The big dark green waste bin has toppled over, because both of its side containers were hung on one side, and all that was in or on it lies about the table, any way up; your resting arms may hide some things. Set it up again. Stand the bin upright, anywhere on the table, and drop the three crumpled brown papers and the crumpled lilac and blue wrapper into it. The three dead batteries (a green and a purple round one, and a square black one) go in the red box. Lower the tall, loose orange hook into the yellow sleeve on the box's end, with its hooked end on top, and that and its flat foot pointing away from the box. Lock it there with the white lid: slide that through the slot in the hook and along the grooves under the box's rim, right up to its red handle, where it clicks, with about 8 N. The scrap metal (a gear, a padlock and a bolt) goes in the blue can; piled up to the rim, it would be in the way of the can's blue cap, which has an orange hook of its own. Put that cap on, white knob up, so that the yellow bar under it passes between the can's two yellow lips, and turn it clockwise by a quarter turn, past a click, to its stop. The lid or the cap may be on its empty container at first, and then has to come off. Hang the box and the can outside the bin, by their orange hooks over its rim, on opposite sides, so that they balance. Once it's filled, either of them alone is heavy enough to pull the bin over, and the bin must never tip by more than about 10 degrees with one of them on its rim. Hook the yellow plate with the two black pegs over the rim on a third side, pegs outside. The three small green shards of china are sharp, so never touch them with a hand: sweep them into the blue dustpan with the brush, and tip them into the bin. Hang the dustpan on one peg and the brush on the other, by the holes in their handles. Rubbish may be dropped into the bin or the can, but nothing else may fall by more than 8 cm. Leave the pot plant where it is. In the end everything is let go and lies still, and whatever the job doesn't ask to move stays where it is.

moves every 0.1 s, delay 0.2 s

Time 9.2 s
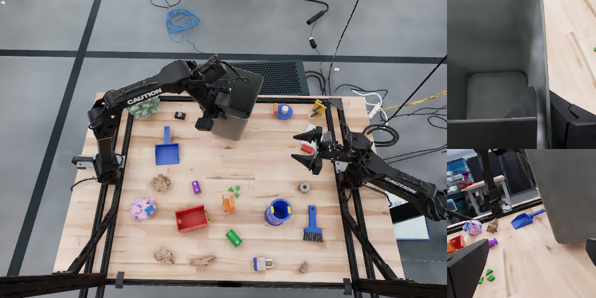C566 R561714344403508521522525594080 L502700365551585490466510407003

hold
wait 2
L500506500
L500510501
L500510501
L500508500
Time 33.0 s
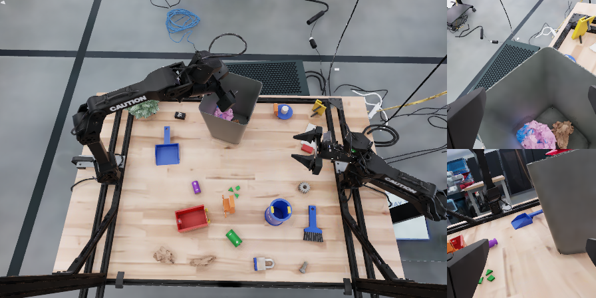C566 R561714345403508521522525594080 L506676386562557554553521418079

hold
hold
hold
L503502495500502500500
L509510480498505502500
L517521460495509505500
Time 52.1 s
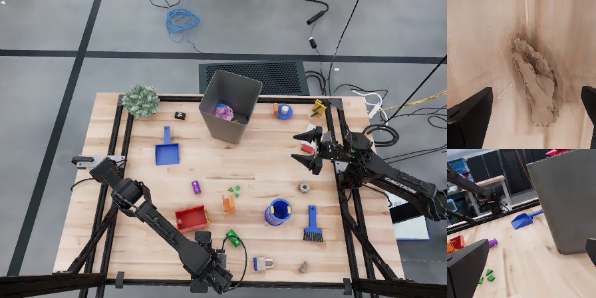C566 R561714345403508521523525594080 L483754253500600500496500400068

L500504500
L500502500500500500460
L500501500500500500460
L500500500500500500460
L499500500500500500464
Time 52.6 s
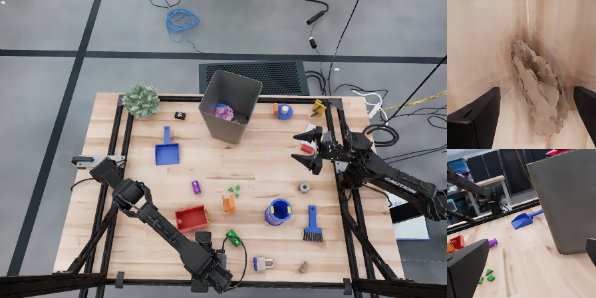C566 R561714345403508521523525594080 L483756253500600500496500400046

L499500500500500500476
L500500500500500500485
L500500501500500500488
L500500501500500500488
L500500500500500500488
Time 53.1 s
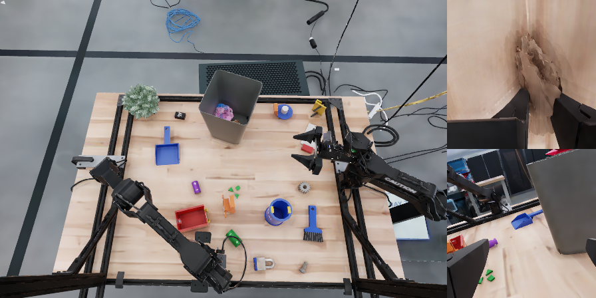C566 R561714345403508521523525594080 L483756253500600500496500400013

L500485500
L499470501
L499462501
L499462500
L500477500
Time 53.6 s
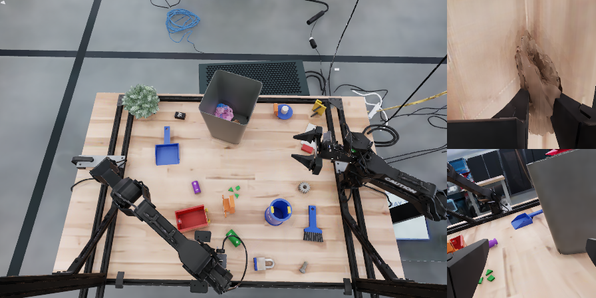C566 R561714345403508521523525594080 L483749253500600500496500400013

L500492500
hold
hold
hold
hold
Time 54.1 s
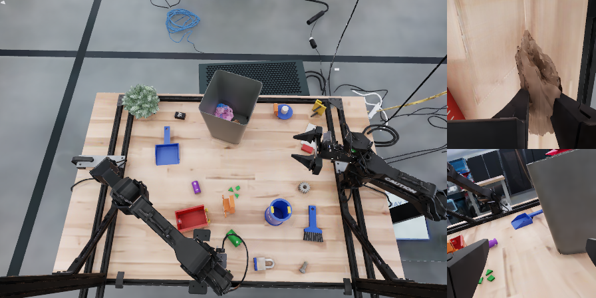C566 R561714345403508521523525594080 L483741253500600500496500400013

L508494506499499498490
L529476523497497492490
L554452549495494482490
L568429575495492474490
L567416596497489470490
L553411606501488469490
L535414605505488471490
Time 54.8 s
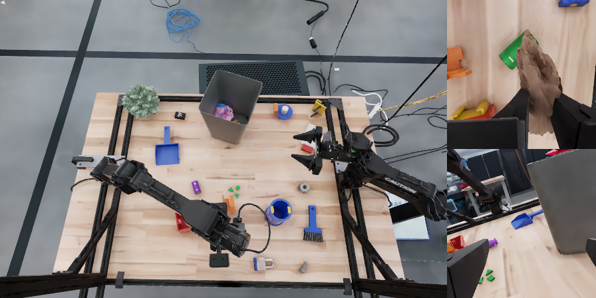C566 R561714345403508521523525594080 L505721274526596494504493400013

L517429587506490477490
L506455555505493486490
L501482523502497495490
L500497504
hold
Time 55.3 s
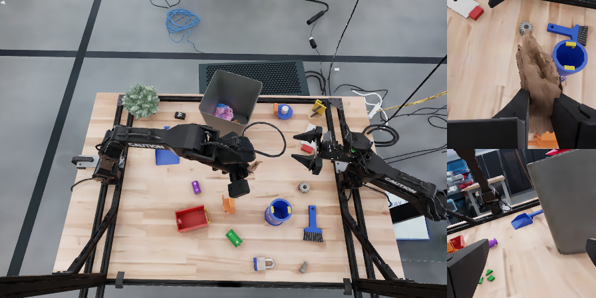C566 R561714345403508521523525594080 L520688314560580505516494402013

hold
hold
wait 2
L501500508501499499490
L504499531504496496490
L505500560507491494490
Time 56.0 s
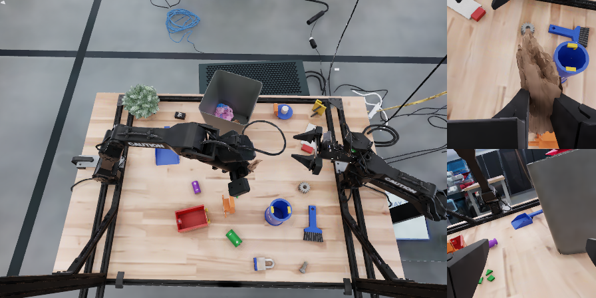C566 R561714345403508521523525594080 L520688315561579505517494402013

L501500586511487492490
L491500601514485492490
L479502607516484493490
L468502601516483494490
L462502587514484496490
